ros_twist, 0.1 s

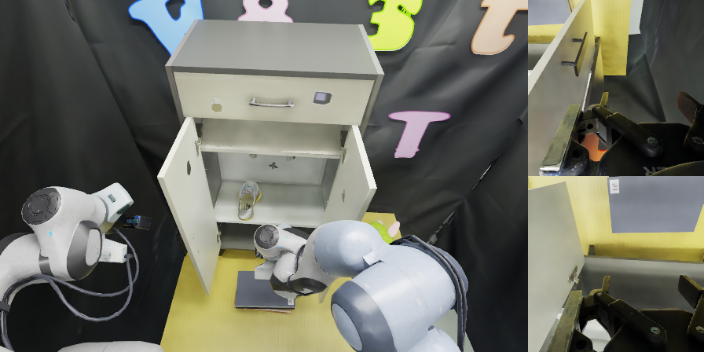R 428 -78 362, 34 -11 -93, 1 99 -11, 88. L 347 360 653, 48 0 -88, 0 100 0, 87. Camera -111 -54 1354, 69 4 -72, 6 -100 0

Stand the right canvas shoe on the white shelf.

right_twist: {linear: {x: -0.033, y: -0.043, z: -0.039}, angular: {x: -0.03, y: -0.02, z: -0.03}}
right_gripper: {position: 0.088}
left_twist: {linear: {x: 0.000, y: 0.000, z: 0.000}, angular: {x: 0.00, y: 0.00, z: 0.00}}
left_gripper: {position: 0.087}
